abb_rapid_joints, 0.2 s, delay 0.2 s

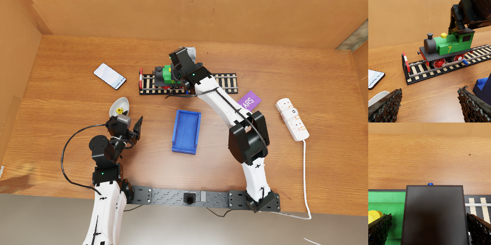R joints 36 128 112 -34 20 25, 511 40 147, 68 7 -73, 7 -100 -3, 73. L joints 13 39 6 18 29 8, 279 229 169, 93 -30 -22, -31 -95 -1, 56. Camera 28 31 901, 31 1 -95, 5 -100 1
T_ROB_R: MoveAbsJ [36.1,128.2,112.1,-33.8,19.9,24.6], vmax, fine, tool0;
T_ROB_R: g_MoveTo 73.0;
T_ROB_L: MoveAbsJ [12.7,39.1,6.4,18.1,29.5,8.1], vmax, fine, tool0;
T_ROB_L: g_MoveTo 55.8;

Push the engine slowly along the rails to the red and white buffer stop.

T_ROB_R: MoveAbsJ [38.4,132.8,118.7,-37.4,22.3,27.0], vmax, fine, tool0;
T_ROB_R: g_MoveTo 73.2;
T_ROB_L: g_MoveTo 56.1;
